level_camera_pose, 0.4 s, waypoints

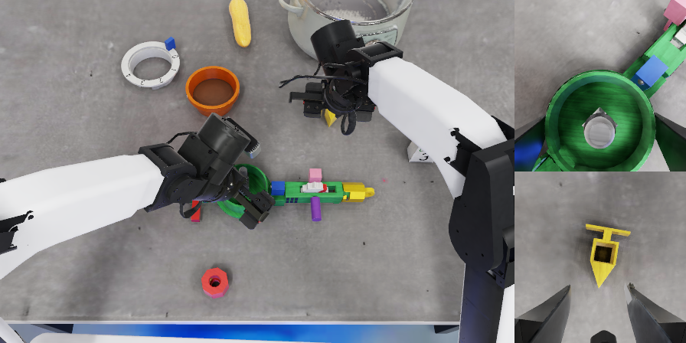R 151 644 466, 6 91 41, 99 -2 -10, 43. L -15 657 315, 35 87 36, 71 0 -70, 84. Camera 706, 1 89 46, 100 -2 0
R538661366506591541599498490043 L496664329535587536571500430084

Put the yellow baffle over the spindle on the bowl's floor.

R539660370512587549597500476043 L496664329535586536570501429043
